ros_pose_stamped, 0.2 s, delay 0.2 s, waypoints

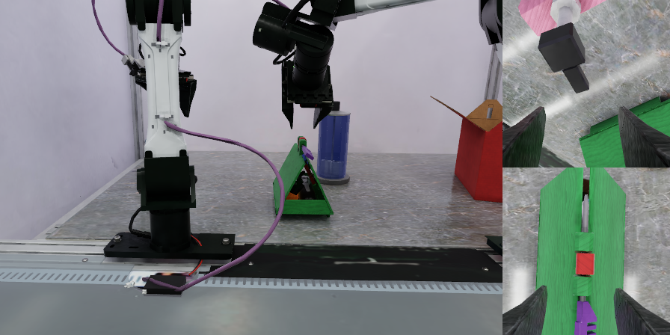R 213 82 191, 78 2 -62, 2 -100 0, 42. L 298 360 192, 9 10 -99, 83 -56 2, 46. Camera -551 157 300, 96 4 -26, 4 -100 0
right_pose: {position: {x: 0.2129, y: 0.0823, z: 0.1905}, orientation: {x: -0.901, y: -0.007, z: -0.434, w: 0.006}}
right_gripper: {position: 0.0418}
left_pose: {position: {x: 0.2983, y: 0.3597, z: 0.1924}, orientation: {x: -0.882, y: -0.466, z: -0.061, w: 0.022}}
left_gripper: {position: 0.0455}

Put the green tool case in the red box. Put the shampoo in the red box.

right_pose: {position: {x: 0.2129, y: 0.0823, z: 0.1905}, orientation: {x: -0.902, y: -0.007, z: -0.432, w: 0.005}}
right_gripper: {position: 0.0417}
left_pose: {position: {x: 0.2955, y: 0.3760, z: 0.1961}, orientation: {x: -0.808, y: -0.583, z: -0.081, w: 0.003}}
left_gripper: {position: 0.0462}
